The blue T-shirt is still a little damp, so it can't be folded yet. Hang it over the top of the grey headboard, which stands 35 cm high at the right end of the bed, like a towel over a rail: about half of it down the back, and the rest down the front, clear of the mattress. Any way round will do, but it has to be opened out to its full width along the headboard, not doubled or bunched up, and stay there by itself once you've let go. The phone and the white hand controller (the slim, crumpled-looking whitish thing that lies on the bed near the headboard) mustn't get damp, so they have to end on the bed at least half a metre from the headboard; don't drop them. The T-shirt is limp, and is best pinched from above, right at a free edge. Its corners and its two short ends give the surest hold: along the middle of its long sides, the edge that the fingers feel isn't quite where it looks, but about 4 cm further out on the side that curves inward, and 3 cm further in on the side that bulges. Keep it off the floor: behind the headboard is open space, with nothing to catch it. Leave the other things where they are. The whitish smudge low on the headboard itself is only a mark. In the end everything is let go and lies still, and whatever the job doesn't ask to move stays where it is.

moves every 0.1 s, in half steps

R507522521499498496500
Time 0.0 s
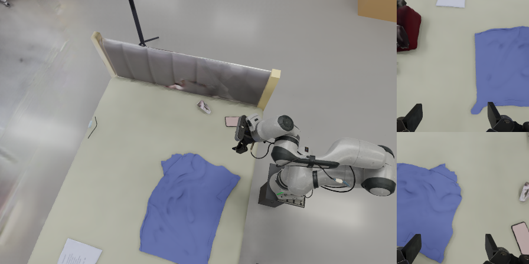C567 R544814365454588513524499597089e687765314 L502815191455589511526502596089e651765174

R511542540498496492500
R518562561499494488500
R515554558500496490500
R514556562502494489500
R513560567504494489500
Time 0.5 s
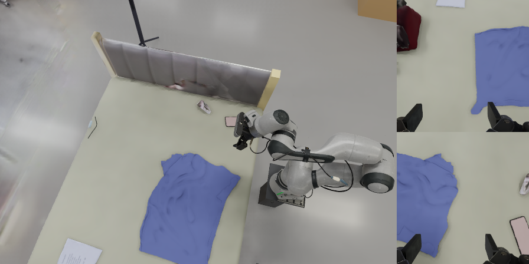C567 R547822372459591510523500597089e683761316 L502815191455589511526502596089e651765174

R517566574503492487500
R514554560502494491500
R514556562502494489500
R513558567504494489500
R518564576503492487500
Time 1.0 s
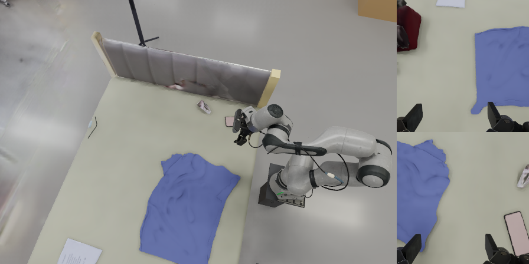C567 R550833382465593508520500598089e677755319 L502815191455589511526502596089e651765174

R513550565502494489500
R514550569502494489500
R513552575504492489500
R517558582503492487500
R514548569504494489500
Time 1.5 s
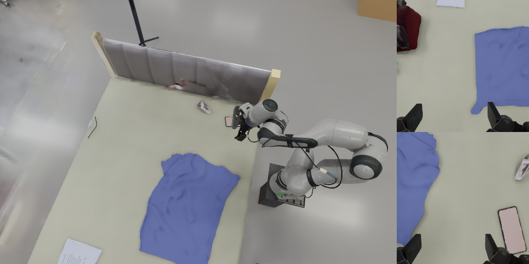C567 R553844392471595505517500599089e668748324 L502815191455589511526502596089e651765174

R514550571503494487500
R513552573503492487500
R515560581503490485500
R509548568502492489500
R508550570501492487500
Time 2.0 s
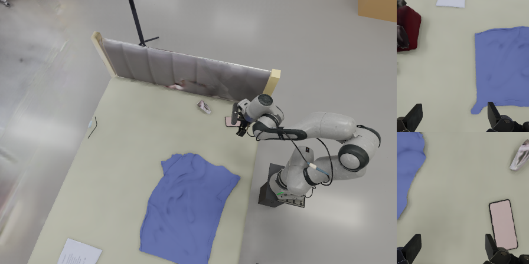C567 R557853401477597504515499599089e657743330 L502815191455589511526502596089e651765174

R506554570501492487500
R507560576501490487500
R504548563502492489500
R503552565500492490500
R504554569500492490500
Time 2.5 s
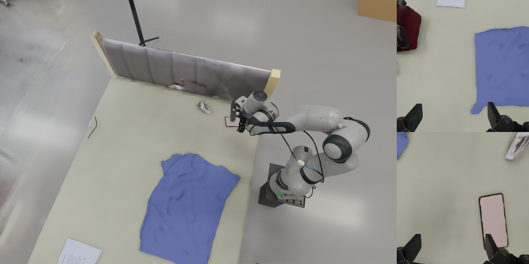C567 R560864412484599503511499599089e643739338 L502815191455589511526502596089e651765174

R505560577499492488500
R505548567502494489500
R504552569501494487500
R505556573501492487500
R507560576501492487500
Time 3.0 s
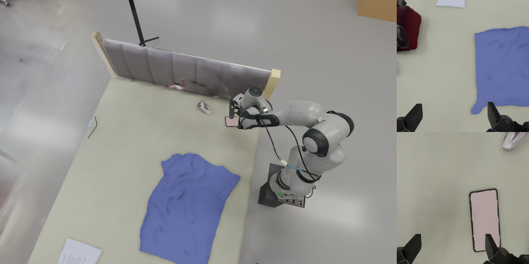C567 R562873420490599500509501600089e627738344 L502815191455589511526502596089e651765174

R508550570503492487500
R508546568505494487500
R504540561504494489500
R502534555504494491500
R501530547503494493500
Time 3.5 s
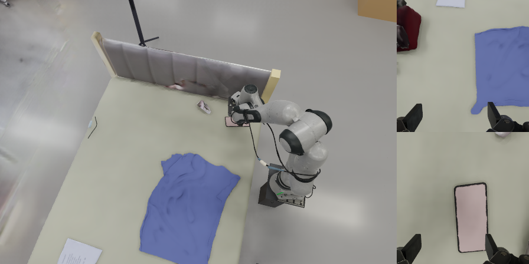C567 R564882430496600500506500600089e606742347 L502815191455589511526502596089e651765174

R501524539501494496500
R499520533
R500514529500496498500
R500512527
R499510523
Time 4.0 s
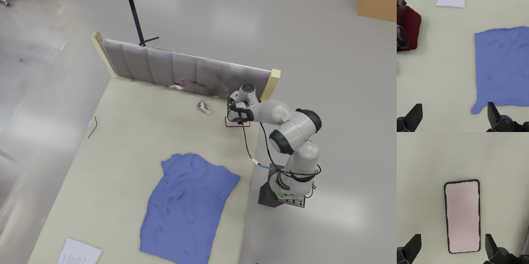C567 R566887435500600501504499600089e597745349 L502815191455589511526502596089e651765174

R497510521498498500500
R496506517
R495502513
R494500508
R493498504
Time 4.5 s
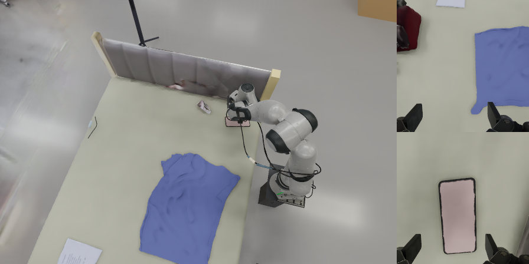C567 R566888437501600501504499600089e594747350 L502815191455589511526502596089e651765174

R492496502
R495496503
R497496503
hold
hold
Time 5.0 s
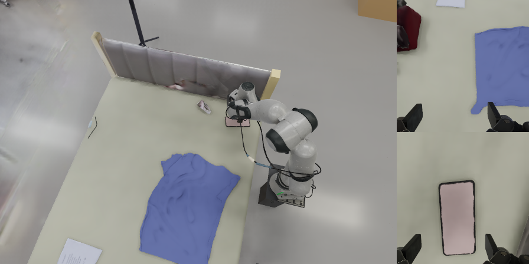C567 R565888438500600500503500600089e594747351 L502815191455589511526502596089e651765174

hold
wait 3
R504530499
R506560501500498500500
R511582504
R514578509505498495500
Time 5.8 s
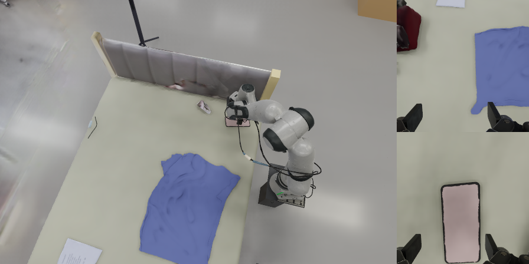C567 R565894436498600498503502600089e591749353 L502815191455589511526502596089e651765174

R513572513505498495500
R508562515505498495500
R502552516506498499500
R502542518506498499500
R504534516506498499500
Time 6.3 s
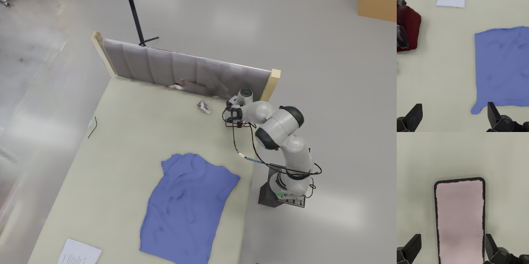C567 R566905436500600498502502600089e585755357 L502815191455589511526502596089e651765174

R504528516
R503522514
R501520514
R503520514
R503520514
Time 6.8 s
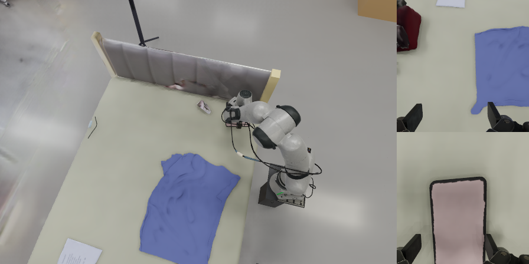C567 R566909436500600498502502600089e583757360 L502815191455589511526502596089e651765174

R503518512
R503514512
R503508512
R503506512
R505506511
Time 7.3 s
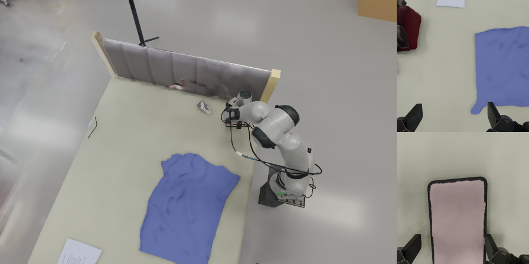C567 R566910436500600498502502600089e582758360 L502815191455589511526502596089e651765174

R505506511
R504504509
R503502505
hold
hold
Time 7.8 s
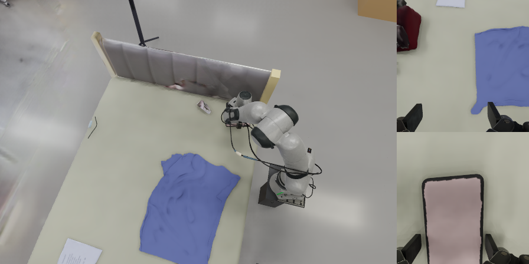C567 R567911438501600500502500600089e581759361 L502815191455589511526502596089e651765174

hold
hold
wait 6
R500498498500500500460
R500498498500500500460
R500498498500500500460
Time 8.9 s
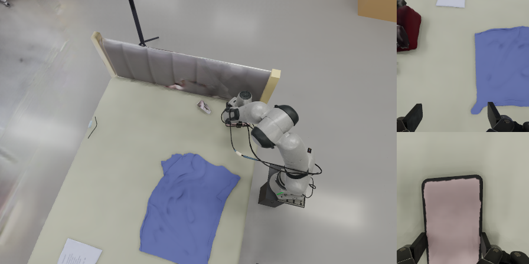C567 R567910438501600501502499600077e582759361 L502815191455589511526502596089e651765174

R501498494498500500460
R500496492498500500460
R500496492498500500460
R500496492
R500496492
R500496492
R500496492
R501464487
R500430484
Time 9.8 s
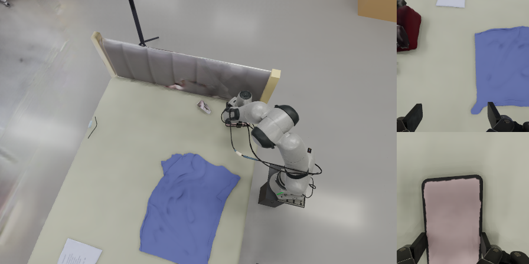C567 R567909438500600500501500600077e583757360 L502815191455589511526502596089e651765174

R499402467
R497386449
R495412450
R498444455
R503474470
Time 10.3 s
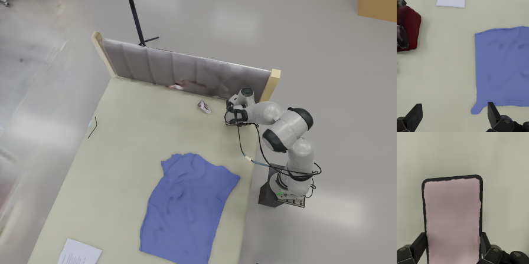C567 R565895433499600500500500600077e591749352 L502815191455589511526502596089e651765174

R509490486
R509496496501504496490
R506496501503504495490
R503494503
R500494502
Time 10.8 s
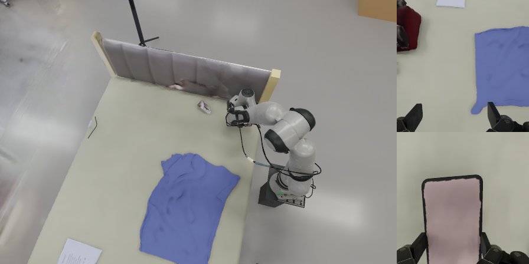C567 R566895432500600500501500600077e593748351 L502815191455589511526502596089e651765174

R499496502
R499496502
hold
hold
hold
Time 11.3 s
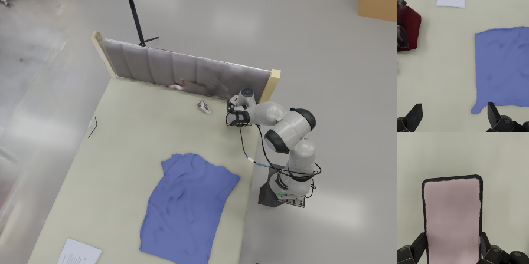C567 R566894432500600500502500600077e593747351 L502815191455589511526502596089e651765174

hold
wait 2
R484500477500494500490
R468498450500490500490
R454496426500484500490
R458496434500488500490
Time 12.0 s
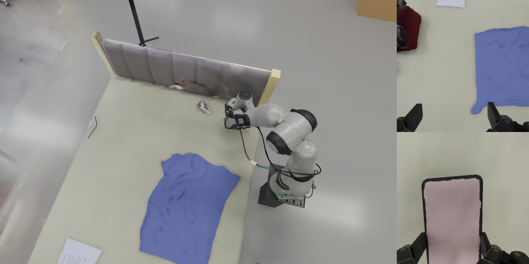C567 R563894428501600500498500600077e594746349 L502815191455589511526502596089e651765174

R457494430499488502490
R459494429499486502490
R455492422499484502490
R463494437500488502490
R458492432500488502490
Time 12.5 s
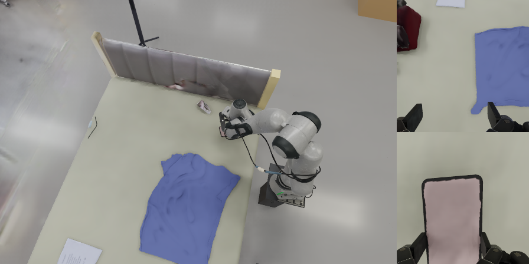C567 R555894414501600500488500599077e598744345 L502815191455589511526502596089e651765174

R457494430500488502490
R451492423499486502490
R461494437499488502490
R460494435499488502490
R458494434500486500490
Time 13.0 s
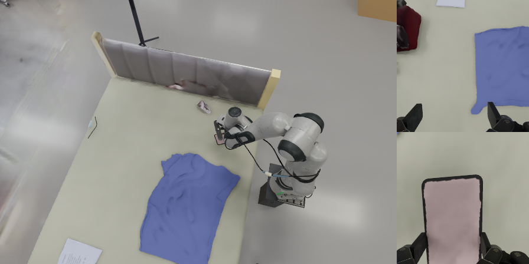C567 R547893400501600500478500598077e601742341 L502815191455589511526502596089e651765174

R454494424500486500490
R461494439500488500490
R458494436500488502490
R458494436500488500490
R454494426500486500490
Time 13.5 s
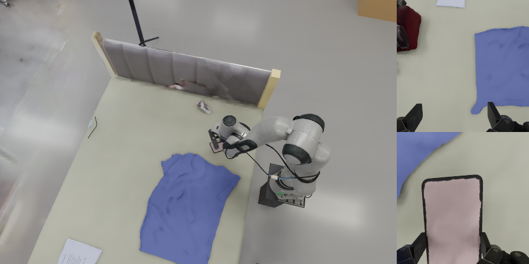C567 R539892387500600501469499595077e603741339 L502815191455589511526502596089e651765174

R463496439500488500490
R464498434498488500490
R464498432498486500490
R460496425500486500490
R467498438500488498490
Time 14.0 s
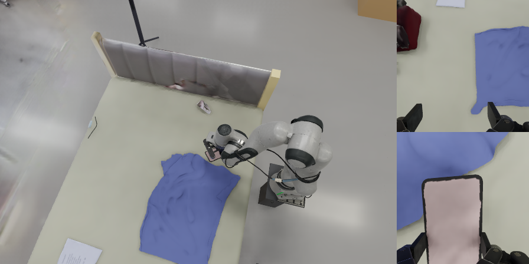C567 R531891374500600501459499591077e603741336 L502815191455589511526502596089e651765174

R468498433500488498490
R471500429500486498490
R469500421500484498490
R474500434500488498490
R477500429500488498490
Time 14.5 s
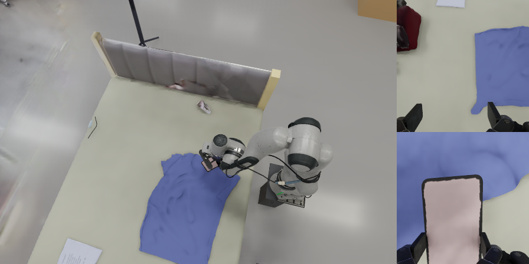C567 R525890360499600501451499587077e603741333 L502815191455589511526502596089e651765174

R479500427500486498490
R479502417500484498490
R482502432500488498490
R487504427500486498490
R489504425500486498490
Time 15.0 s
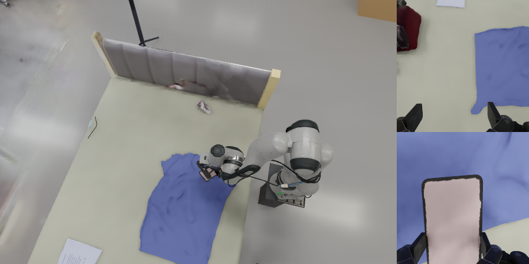C567 R522890346499600500442499582077e602740330 L502815191455589511526502596089e651765174

R488506414500484498490
R492506430500486498490
R495506427500486498490
R499508424501484498490
R503510413501484498490
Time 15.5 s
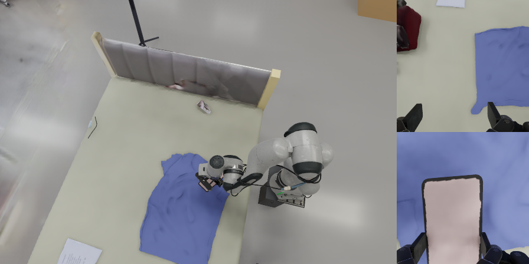C567 R520890331499600500434499575077e602741327 L502815191455589511526502596089e651765174

R504510427501486496490
R507512424499486496490
R511514424499486496490
R513516415499484496490
R512516429501488498490
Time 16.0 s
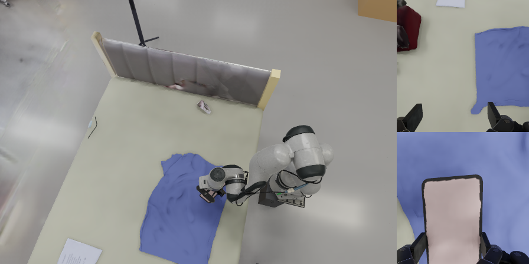C567 R521891316499600500426499567077e602741324 L502815191455589511526502596089e651765174

R517518424501488498490
R521520423501486498490
R523522415501484496490
R521520431501486496490
R523522431501486496490
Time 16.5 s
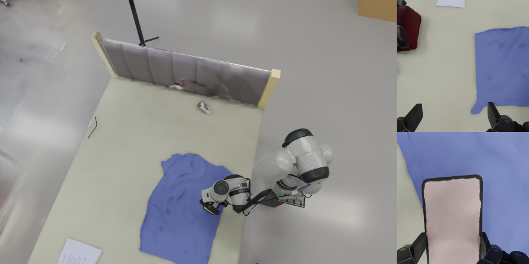C567 R524891303498600500420499560077e603741321 L502815191455589511526502596089e651765174

R525524429501486496490
R531526419501486496490
R525526433501488496490
R527528428501488496490
R528530426501488496490
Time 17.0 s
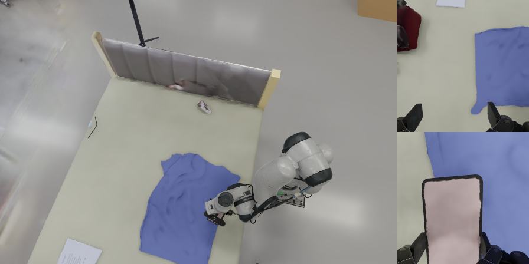C567 R529892288498600499414499551077e603741318 L502815191455589511526502596089e651765174

R532530417501486496490
R527528430503488495490
R526528426503488495490
R523528423503486497490
R523530413501484498490
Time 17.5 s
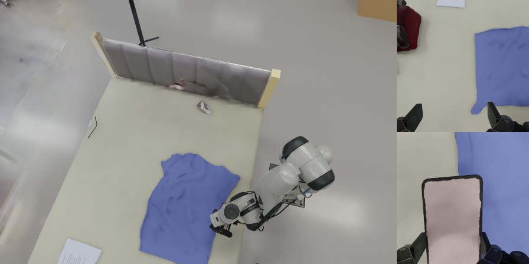C567 R535894275498600500409498542077e603741314 L502815191455589511526502596089e651765174

R518528426501488496490
R519530424503488495490
R521530421503488495490
R522532411503486495490
R519530424503488495490
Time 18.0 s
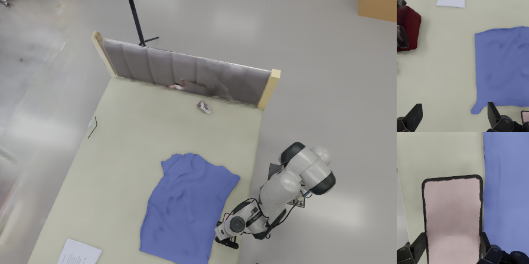C567 R540895261497600499406498533077e602743309 L502815191455589511526502596089e651765174

R521534421503488495490
R522538419503488493490
R523540415503488493490
R518540428503490493490
R515548439505494495490
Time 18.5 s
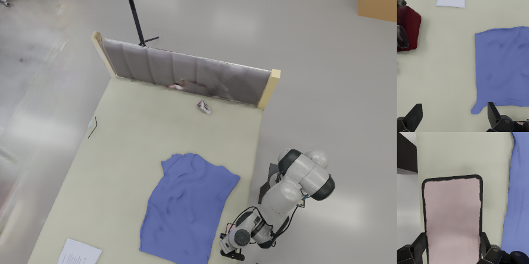C567 R545898248498600499403498524077e600745304 L502815191455589511526502596089e651765174

R510554453505498495490
R509556461503500495490
R508556465503502495490
R507550470503502495490
R505548476503502495490
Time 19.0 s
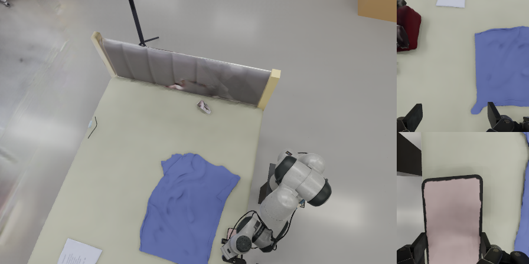C567 R546902242498600499403498523077e597748299 L502815191455589511526502596089e651765174

R502544481503502495490
R501544485503502495490
R501542487503502495490
R502542489503502495490
R502540491503502495490
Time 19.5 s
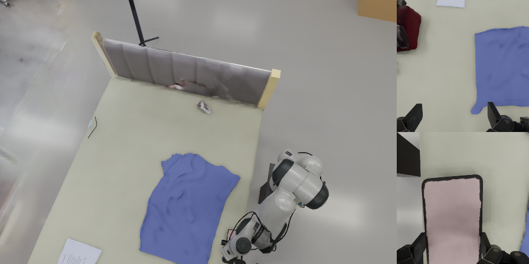C567 R546906241498600499403498523077e595750296 L502815191455589511526502596089e651765174

R502536491503502495490
R500532492503502495490
R500528492503502495490
R501526494503502495490
R503526493503502495490
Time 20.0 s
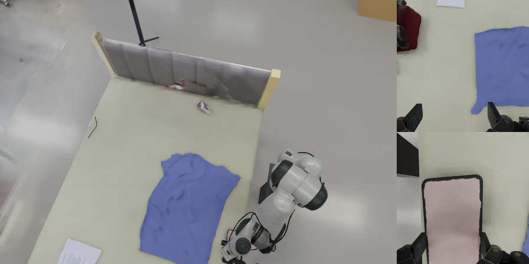C567 R546907240498600499403498523077e594751296 L502815191455589511526502596089e651765174

R503526495503502495490
R503524495503502495490
R503518495
R503510495
hold
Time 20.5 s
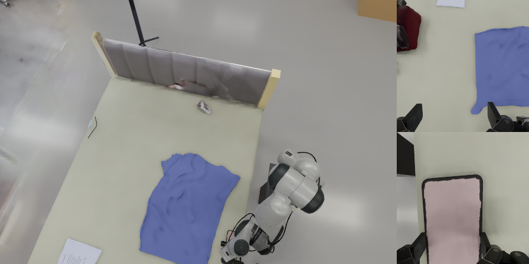C567 R546911240499600500403499524077e592753293 L502815191455589511526502596089e651765174

R502496501
R503494503
R503494505
R503494503
R503494503
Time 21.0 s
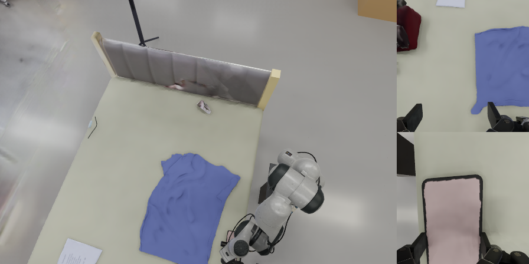C567 R546911239500600500403500524077e592753293 L502815191455589511526502596089e651765174

R503494503
R503494503
R503494503
R501494504
R500496502
R500496502
R501498504
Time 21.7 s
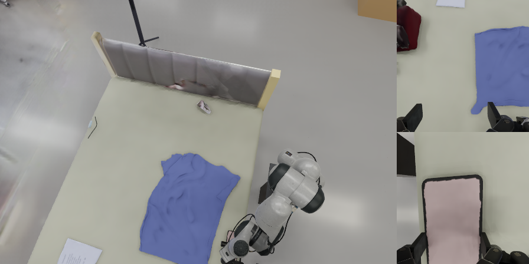C567 R546910239500600500403500524077e592753293 L502815191455589511526502596089e651765174

R501500504
R503500503
R503500503
hold
hold
hold
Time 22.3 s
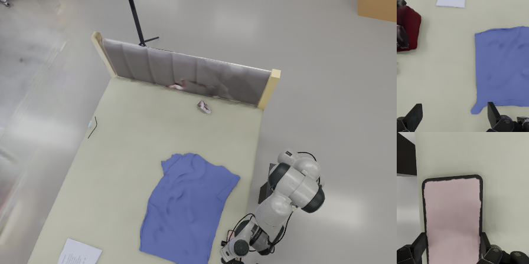C567 R547910240500600501403500524077e592753294 L502815191455589511526502596089e651765174

hold
hold
R498500499500500500514
R498502499500500500512
R498502499500500500512
R498502500500500500506
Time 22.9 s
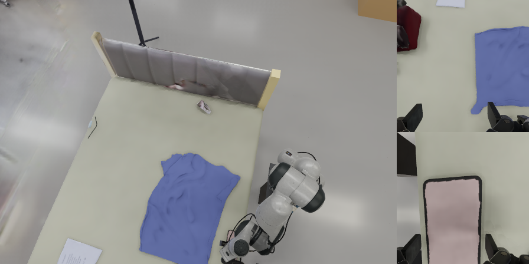C567 R547910240500600500403500524089e592753294 L502815191455589511526502596089e651765174

hold
R500504502
R500504500
R502504500
R502504500
R502504500
R502504500
R500504500
R500504500
R500504500
R500504500
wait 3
R492456508
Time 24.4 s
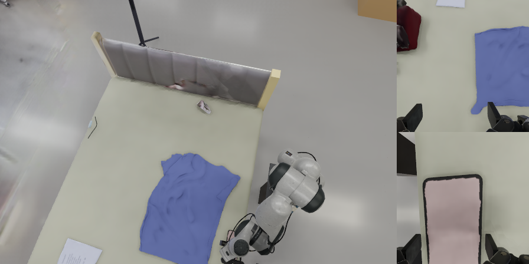C567 R547910240500600501403500524089e593752295 L502815191455589511526502596089e651765174

R485410516498502500500
R475400541499512502500
R465400563497520503500
R464418584497526505500
R478446575499520502500
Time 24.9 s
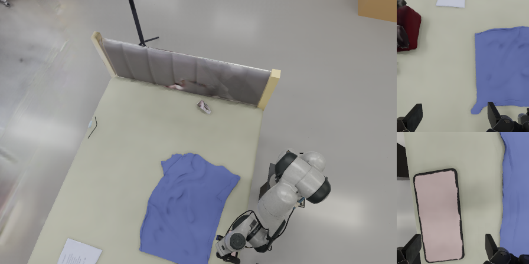C567 R540898247499600499406500533089e597747302 L502815191455589511526502596089e651765174

R479460579499522502500
R477466579499522502500
R471464587499526502500
R476468573499522504500
R474466576497522505500
